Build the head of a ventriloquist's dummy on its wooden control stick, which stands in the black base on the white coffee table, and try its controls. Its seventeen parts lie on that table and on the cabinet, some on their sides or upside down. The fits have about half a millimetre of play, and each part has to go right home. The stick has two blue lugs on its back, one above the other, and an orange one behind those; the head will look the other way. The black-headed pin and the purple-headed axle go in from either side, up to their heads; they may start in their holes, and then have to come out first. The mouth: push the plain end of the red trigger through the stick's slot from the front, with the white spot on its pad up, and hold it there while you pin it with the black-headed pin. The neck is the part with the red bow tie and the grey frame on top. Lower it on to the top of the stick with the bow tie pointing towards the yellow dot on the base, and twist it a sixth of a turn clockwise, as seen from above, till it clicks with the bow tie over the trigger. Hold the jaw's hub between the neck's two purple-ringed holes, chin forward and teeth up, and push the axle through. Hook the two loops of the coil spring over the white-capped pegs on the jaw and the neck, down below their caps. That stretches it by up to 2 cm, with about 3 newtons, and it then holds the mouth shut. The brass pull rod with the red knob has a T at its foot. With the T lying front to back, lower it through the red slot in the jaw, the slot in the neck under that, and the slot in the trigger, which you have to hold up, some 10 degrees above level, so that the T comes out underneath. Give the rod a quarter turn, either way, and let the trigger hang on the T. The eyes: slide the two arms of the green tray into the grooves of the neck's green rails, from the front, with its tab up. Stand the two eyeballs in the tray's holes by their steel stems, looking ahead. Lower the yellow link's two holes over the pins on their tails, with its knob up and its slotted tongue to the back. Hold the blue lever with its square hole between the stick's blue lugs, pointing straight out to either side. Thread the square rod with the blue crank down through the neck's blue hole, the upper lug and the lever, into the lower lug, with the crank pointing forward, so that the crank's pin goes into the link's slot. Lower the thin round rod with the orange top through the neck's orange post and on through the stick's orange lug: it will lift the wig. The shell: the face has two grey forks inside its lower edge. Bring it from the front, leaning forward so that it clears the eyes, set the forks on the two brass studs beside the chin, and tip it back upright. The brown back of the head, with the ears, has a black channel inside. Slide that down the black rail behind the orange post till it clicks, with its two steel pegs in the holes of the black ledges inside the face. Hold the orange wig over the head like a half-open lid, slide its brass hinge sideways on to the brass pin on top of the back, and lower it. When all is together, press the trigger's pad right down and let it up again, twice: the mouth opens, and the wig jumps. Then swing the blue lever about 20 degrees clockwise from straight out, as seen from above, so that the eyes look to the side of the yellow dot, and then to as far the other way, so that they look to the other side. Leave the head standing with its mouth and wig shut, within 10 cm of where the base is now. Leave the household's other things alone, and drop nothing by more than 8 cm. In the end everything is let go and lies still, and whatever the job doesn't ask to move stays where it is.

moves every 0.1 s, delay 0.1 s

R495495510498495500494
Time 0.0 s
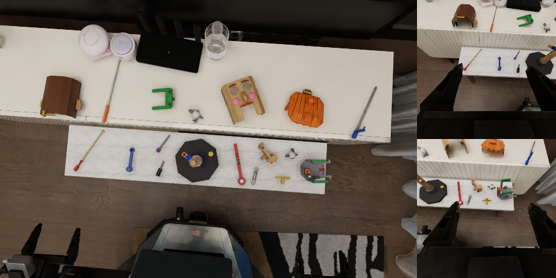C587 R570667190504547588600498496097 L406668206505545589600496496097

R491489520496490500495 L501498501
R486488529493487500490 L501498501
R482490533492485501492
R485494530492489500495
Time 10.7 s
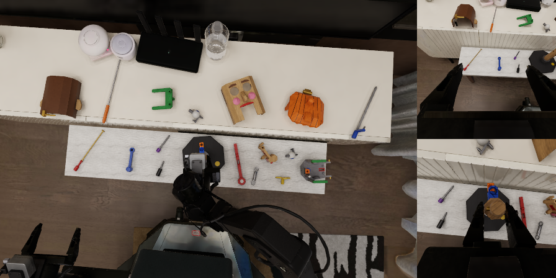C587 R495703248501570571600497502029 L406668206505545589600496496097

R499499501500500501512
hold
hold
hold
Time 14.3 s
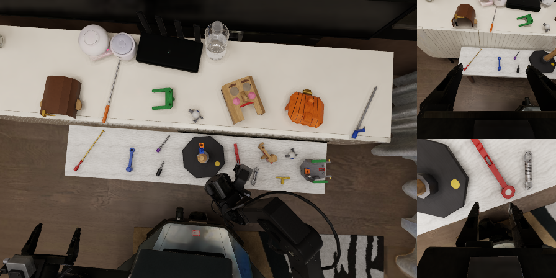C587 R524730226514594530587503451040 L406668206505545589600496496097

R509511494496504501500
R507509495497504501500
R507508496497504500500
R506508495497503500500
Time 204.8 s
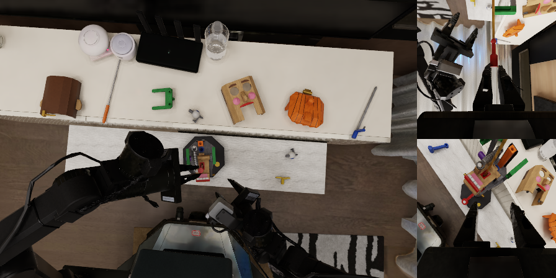C587 R511673229454564562561472574045 L496644243570571506493499600011

L498507501
L498507501
L498506502
L498506502
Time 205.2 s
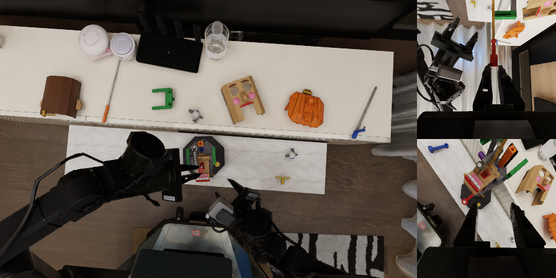C587 R511673229454564562561472574045 L496647243570571506493499600011

L498507502
L498506502
L498506501
L498507501
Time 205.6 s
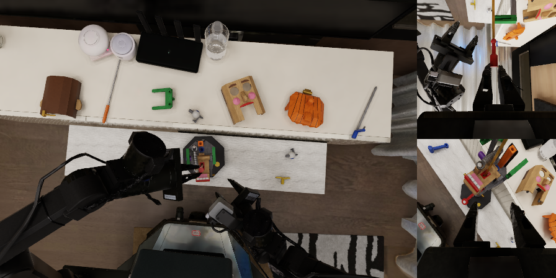C587 R511673229454564562561472574045 L496649243570571506493499600011

L497507502
L498507502
L498507502
L498507502
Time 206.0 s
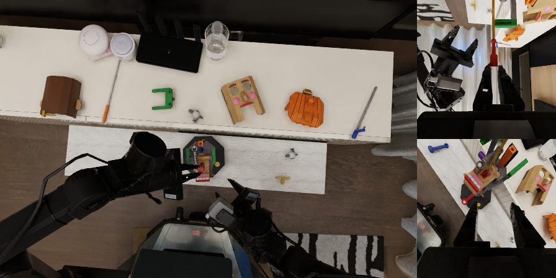C587 R511673229454564562561472574045 L496651243570571506493499600011

L498508502
L498508502
L497507502
L497507502
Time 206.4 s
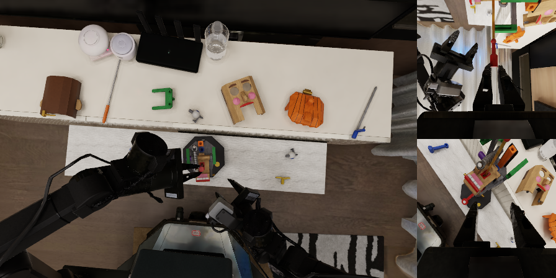C587 R511673229454564562561472574045 L496654243570571506493499600011

L498508502
L498508501
L498508501
L498508501
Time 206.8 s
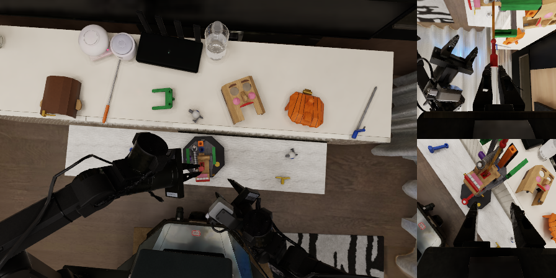C587 R511673229454564562561472574045 L496657243570571506493499600011

L498508501499500500490
L499506501
L499507502
L499508502
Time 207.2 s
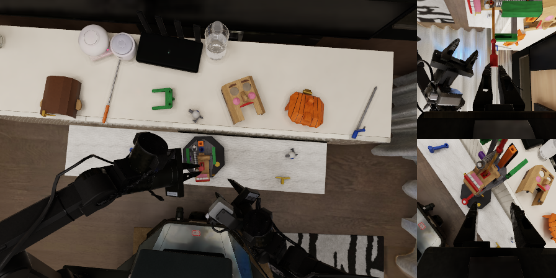C587 R511673229454564562561472574045 L496658243570571505493500600011

L498508501
L499505501
L499503501
L499501502
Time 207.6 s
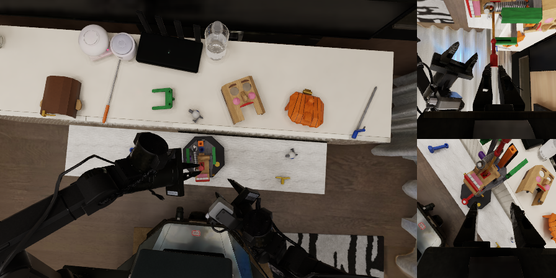C587 R511673229454564562561472574045 L496660243570571506492500600011

L499501501
L499501501
L499501501
L499501502
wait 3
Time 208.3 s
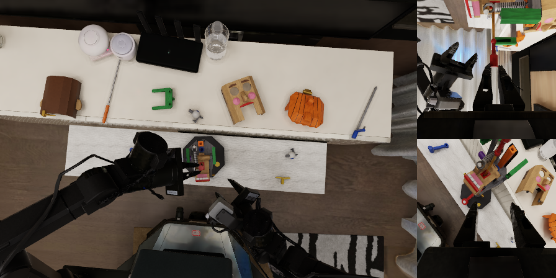C587 R511673229454564562561472574045 L496660243570571505493500600011

hold
R501503498499496500500
R501507495499491500500
R501513491499486501492
R500517489498483501492
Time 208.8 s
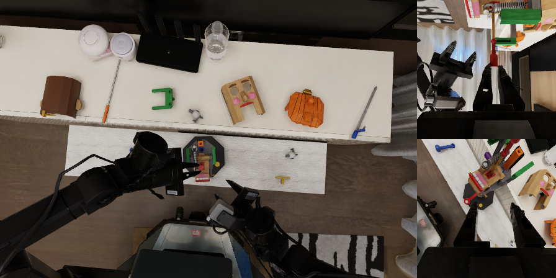C587 R509674227445563554551474582042 L496660243570571505493500600011

R501519490498483502489
R501519491499484503493
R500522492499484504489
R499524493499484504492
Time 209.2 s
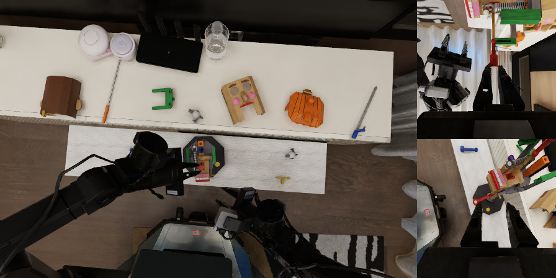C587 R508678223430559540532476592031 L496661243570571505493500600011

R500529497500484505487
R500533499500484506491
R503541503500487507486
R504546506500489507490
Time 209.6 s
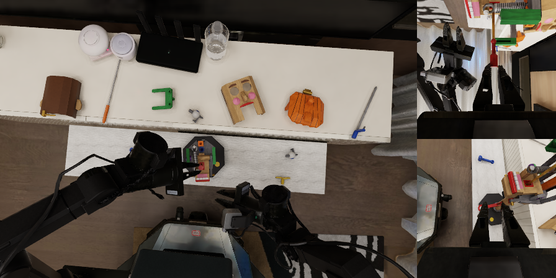C587 R507687222415548521509474596013 L496661243570571505493500600011

R504541505499493504495
R504542505499495504493
R503541508501494506494
R504546509501494506500
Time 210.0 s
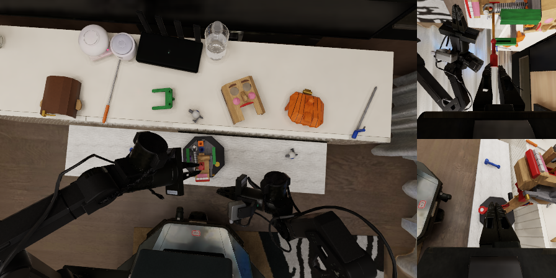C587 R507698224409540514502471596000 L496661243570571505493500600011

R504537505498497503500
R502536507498498502500
R499536510501497504500
R499541513502498505500
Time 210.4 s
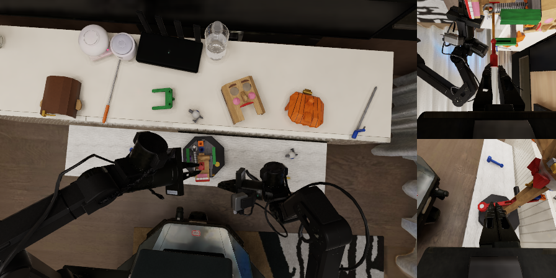C587 R508711228406533509499468595000 L496661243570571505493500600011

R500533506499499503500
R497533507499499501500
R493532510500498502500
R493532512
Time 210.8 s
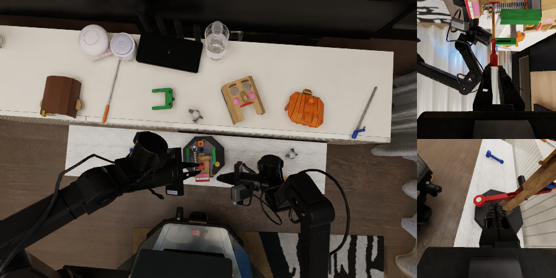C587 R507722232404528508498466594000 L496661243570571505493500600011

R494530508
R497520503
R495515503499499501500
R494513504
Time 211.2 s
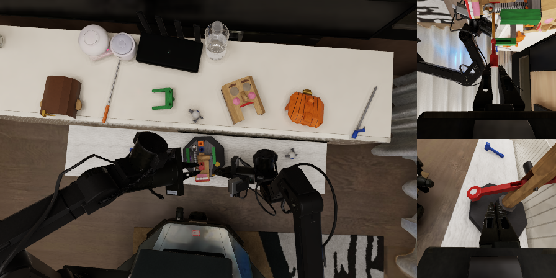C587 R505729235404528508498466594000 L496661243570571505493500600011

R493513504
R494511502
R495510502
R494509502
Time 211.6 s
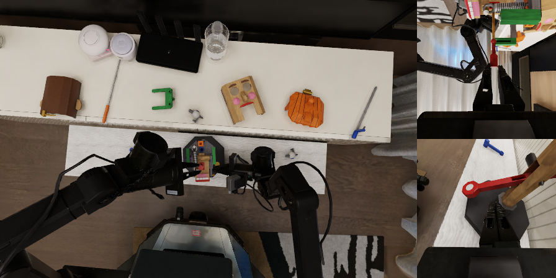C587 R504732237404527508498466594000 L496661243570571505493500600011

R494508502
R494508502
R496507501
R497505500
